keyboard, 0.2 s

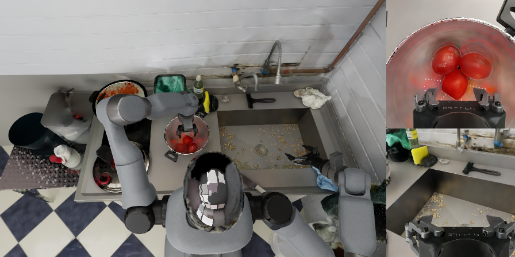R 479 983 434, -36 60 72, 90 4 42, 102. L -46 1066 544, -1 100 -5, -99 -2 -12, 70. Camera 1150, -1 87 49, 100 1 0

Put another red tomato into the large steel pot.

L> f8 e6
